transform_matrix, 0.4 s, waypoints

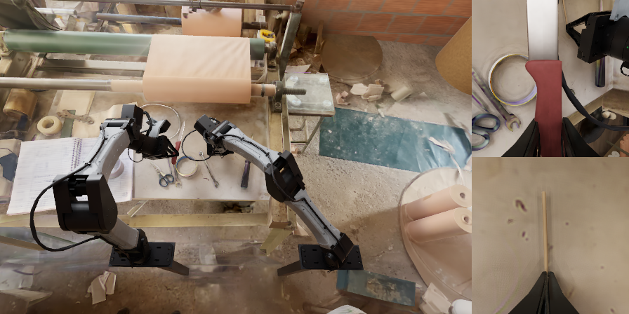R 407 69 14, 33 1 -94, 7 -100 2, 2. L 319 230 137, 15 -59 -80, -14 -81 57, 20. Camera -102 19 927, 46 -1 -89, 1 -100 2
right matrix: 0.942 0.069 0.329 0.407 0.071 -0.997 0.006 0.069 0.329 0.017 -0.944 0.014; gripper: 0.002
left matrix: 0.980 -0.136 0.146 0.319 -0.025 -0.809 -0.587 0.230 0.198 0.572 -0.796 0.137; gripper: 0.020

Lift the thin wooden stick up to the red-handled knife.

right matrix: 0.934 0.112 0.340 0.409 0.107 -0.994 0.035 0.069 0.341 0.004 -0.940 0.050; gripper: 0.000
left matrix: 0.980 -0.142 0.140 0.320 -0.032 -0.804 -0.594 0.221 0.197 0.578 -0.792 0.137; gripper: 0.000
